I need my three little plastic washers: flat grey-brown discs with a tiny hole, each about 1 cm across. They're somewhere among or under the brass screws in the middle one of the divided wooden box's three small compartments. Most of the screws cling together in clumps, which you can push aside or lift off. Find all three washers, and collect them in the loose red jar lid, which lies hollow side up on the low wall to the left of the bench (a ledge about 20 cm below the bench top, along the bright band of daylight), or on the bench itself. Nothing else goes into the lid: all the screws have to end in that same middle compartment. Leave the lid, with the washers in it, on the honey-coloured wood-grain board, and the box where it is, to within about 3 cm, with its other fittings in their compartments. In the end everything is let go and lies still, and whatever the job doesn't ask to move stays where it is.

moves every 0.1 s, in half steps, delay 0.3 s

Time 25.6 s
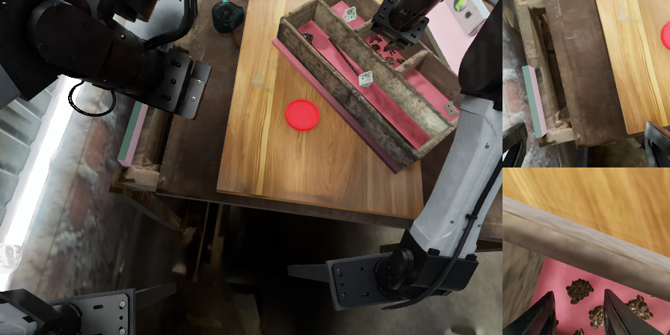C570 R583634375500597522586511451036 L476590312513589543594502467091

R497524497
R496522496
R496520496
R497518497
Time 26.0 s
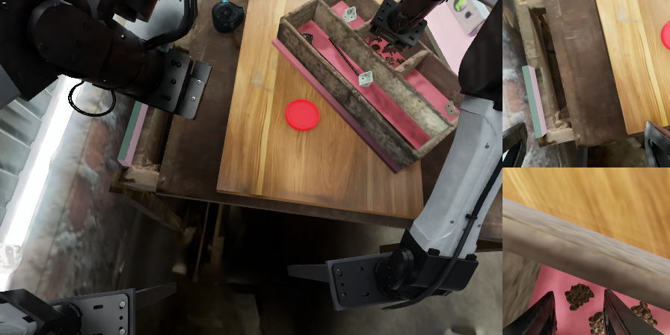C570 R583636375500597523586511451036 L476590312513589543594502467091

R496518496
R496518496
R496518496
R497516497496500501473
R499516496496500501473
R499516496496500501488
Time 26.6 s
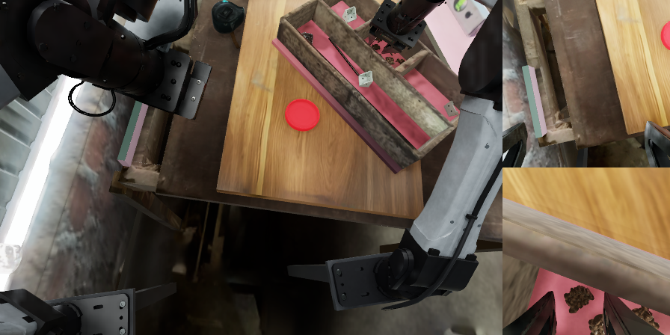C570 R583636375500597524586512451036 L476590312513589543594502467091

R497516497
R499516496
R500514497
R500514497
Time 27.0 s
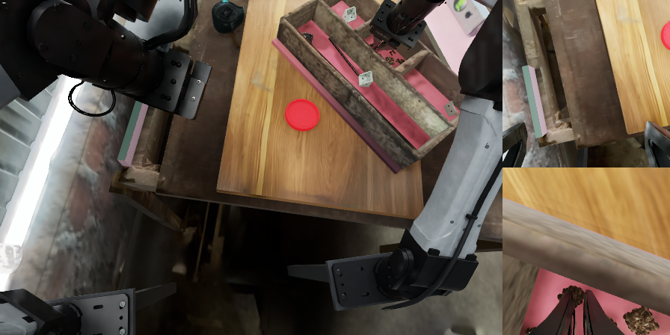C570 R583636375500597524586512451010 L476590312513589543594502467091

R500514497
R500496497
R499478496
R499460499
R500444503
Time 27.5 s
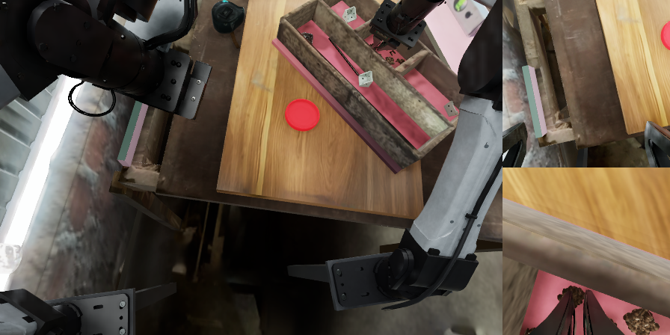C570 R583636375500597523586511451010 L476590312513589543594502467091

R502444517509500498500
R503448521511500498500
R503456516510500499500
R503458516510500499500
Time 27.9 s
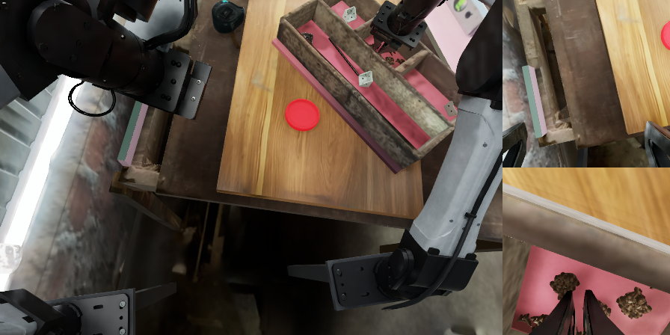C570 R583636372500599517586509450010 L476590312513589543594502467091

R502460517511500498500
R501460516511500498500
R502462514510500499500
R504462513510500499500
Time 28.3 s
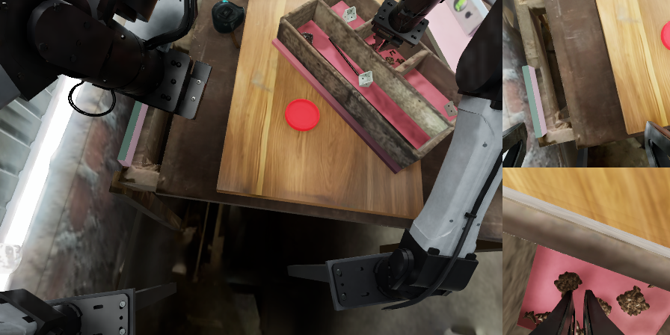C570 R583634373500599517586509450010 L476590312513589543594502467091

R501464513510500499500
R500470508507500499500
R500478506
R501488504
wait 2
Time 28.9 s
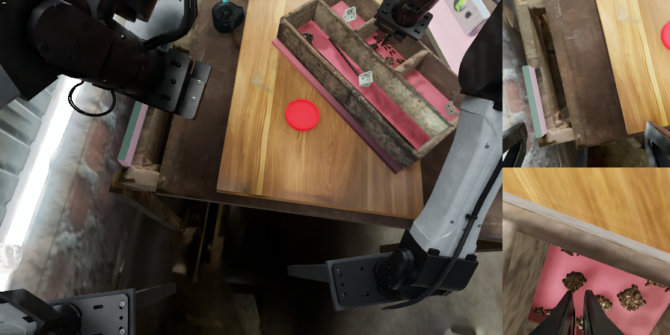C570 R583631374500598520586510451010 L476590312513589543594502467091

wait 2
R499502499500492497500
R499504499500484497500
R499506499500472494505
R496506498502462493505
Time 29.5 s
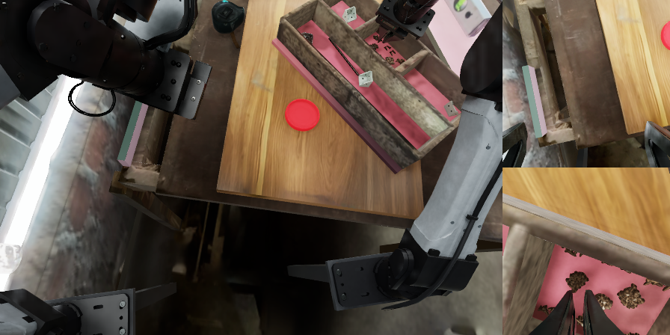C570 R583629375500598522586511451010 L476590312513589543594502467091

R495508497502454490507
R493510493499450490505
R494516487496448490507
R492520485496446490505
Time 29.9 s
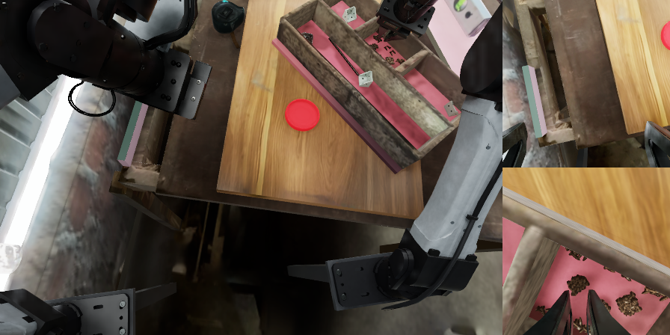C570 R583629376500597523591509459014 L476590312513589543594502467091

R491522487498446491507
R491522484496446490505
R491520484498446491506
R491518484498448491500
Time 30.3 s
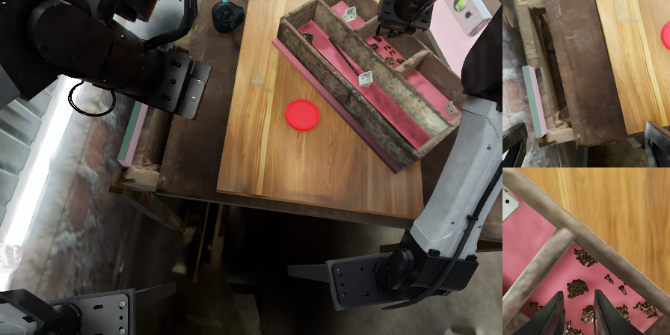C570 R583628377500597526599504485024 L476590312513589543594502467091

R491516484496456493500
R489516485496464496500
R491522487496476498500
R491526487496486501500
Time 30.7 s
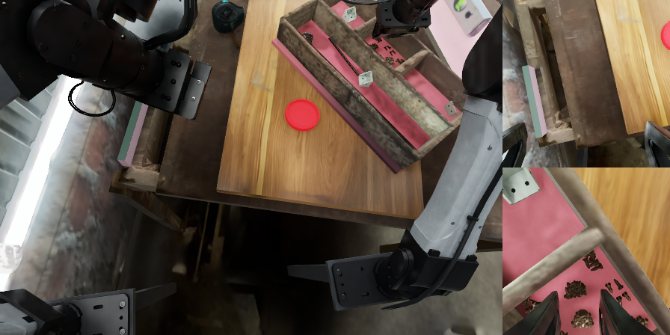C570 R582629377498596527600499510031 L476590312513589543594502467091

R492526485494492503500
R491526481491494502500
R491526481491496502500
R492526483493496504500
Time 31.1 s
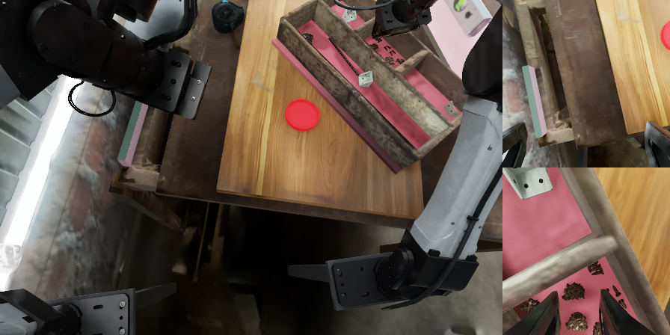C570 R582629377498596528598496521031 L476590312513589543594502467091

R494526481493498504500
R494526481493498504500
R495522486494498503500
R496514493
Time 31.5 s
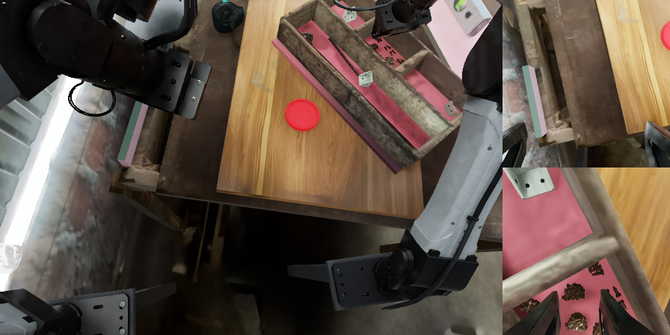C570 R582629377498596528598496521031 L476590312513589543594502467091

R499510496
R500508497
R499506499
hold
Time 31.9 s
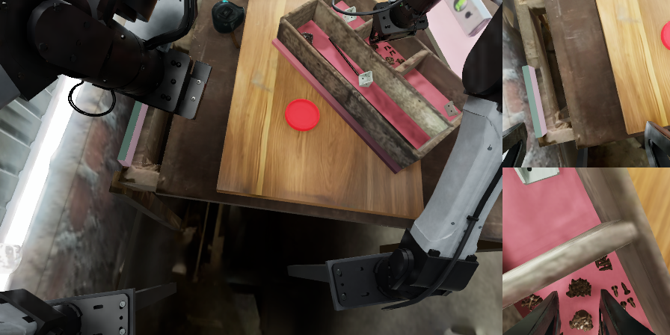C570 R581632375496597525597498523031 L476590312513589543594502467091

hold
R502508496
R500512494
R499514493
R500512497
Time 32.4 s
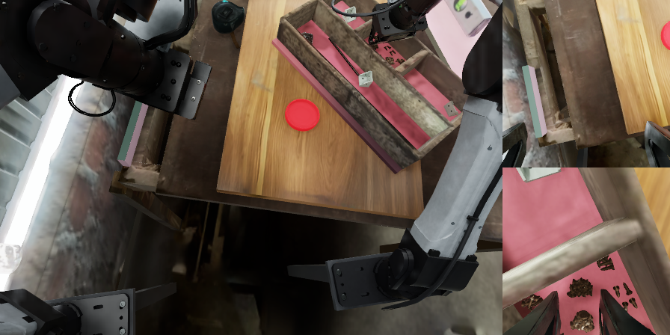C570 R581632375496597525597498523031 L476590312513589543594502467091

R501512499
R500516497
R500518497
R499520499
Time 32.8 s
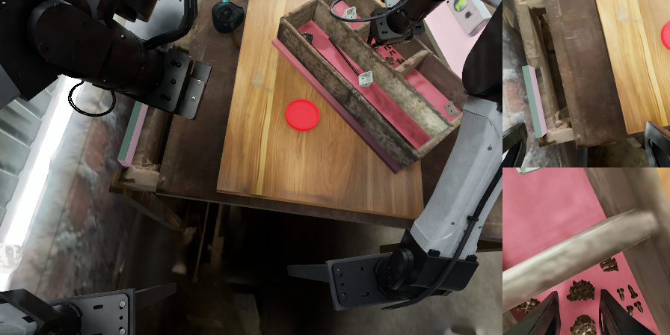C570 R581634375496597525597498523031 L476590312513589543594502467091

R499522499
R499526496
R499526493
R499524493
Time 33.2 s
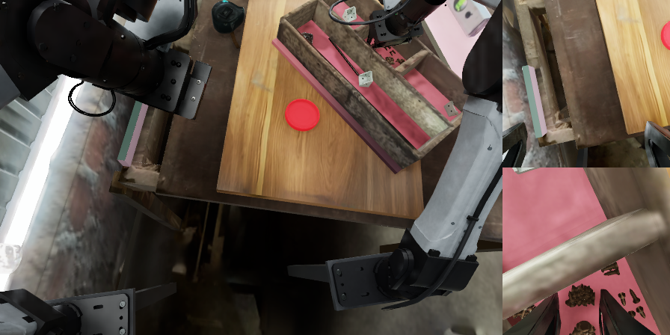C570 R581636375496596526597498523031 L476590312513589543594502467091

R499522493
R500520494
R499520493
R500518494
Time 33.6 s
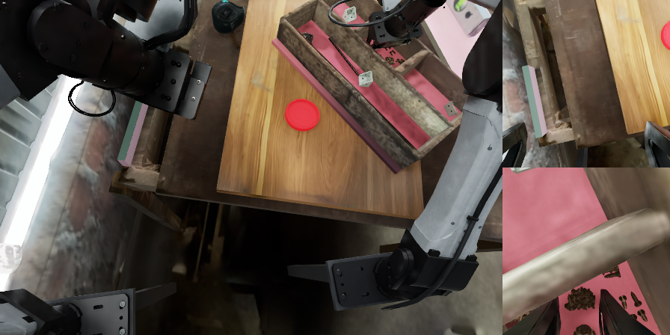C570 R581637375496596527597498523031 L476590312513589543594502467091

R500518494
R499514496
R499514496
R500514494
R500512494
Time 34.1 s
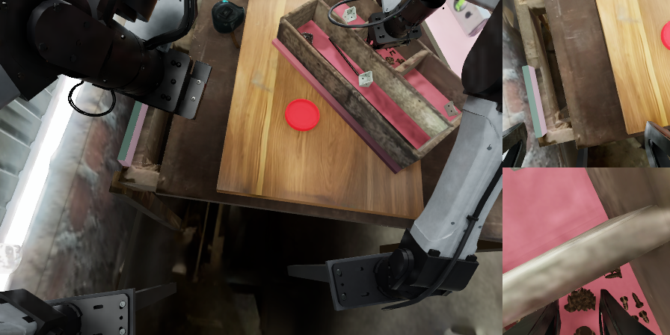C570 R581637375496596527597498523031 L476590312513589543594502467091

R500512494
R499512496
R500512494
R500512494
R500512494
R499512496
R499512496
R500512494
R500512494496500498479
R500512494496500498479
R504510496496500498490
R506510495496502498491
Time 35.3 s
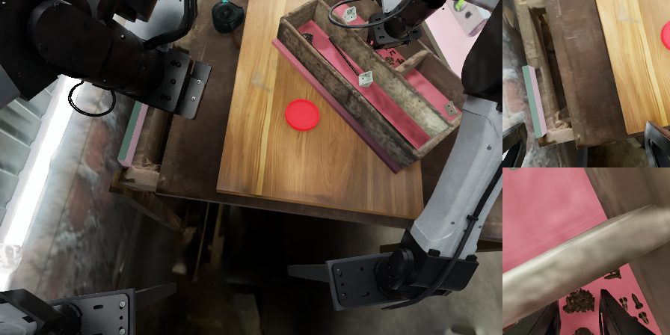C570 R581637375495596527597498523026 L476590312513589543594502467091

R504510496497500497491
R503510497497500497491
R504510496
R504510496
R504510496
R504510496
R504492496
R504474496
R504454499
R504436504
R502438517509500498490
R503442527514500498490
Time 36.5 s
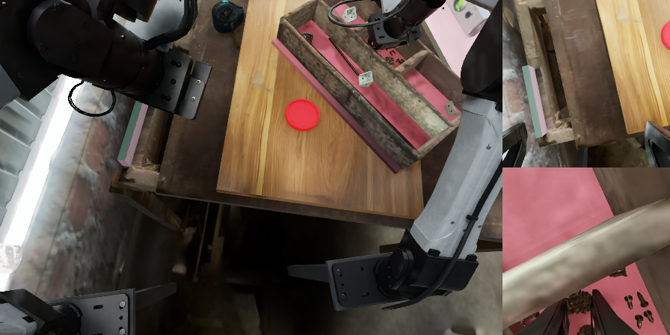C570 R581637374495597525597499523020 L476590312513589543594502467091

R503446527514500498490
R503448527513500499490
R501448528514500501490
R500450527514500501490
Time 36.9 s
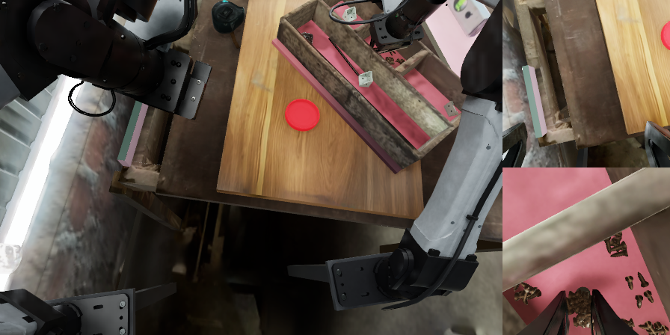C570 R581636371496598519597500523019 L476590312513589543594502467091

R499458520513500499490
R501462516510500499490
R501466513510500499490
R501466513508500500490
